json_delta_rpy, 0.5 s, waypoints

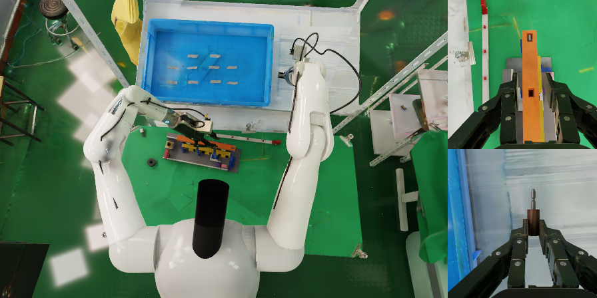R 673 -330 356, 52 -10 -85, -16 -99 2, 13. L 421 -15 240, -12 -64 -76, -98 20 -1, 31. Camera 40 -42 1347, 30 -1 -95, -1 -100 1

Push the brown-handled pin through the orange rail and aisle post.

{"right": {"position": {"x": -150.7, "y": 10.4, "z": -1.9}, "rotation": {"roll": 32.2, "pitch": -0.4, "yaw": 3.2}, "grip": 0.00}, "left": {"position": {"x": -0.1, "y": 0.0, "z": -0.2}, "rotation": {"roll": 0.1, "pitch": 0.0, "yaw": 0.0}, "grip": 0.33}}
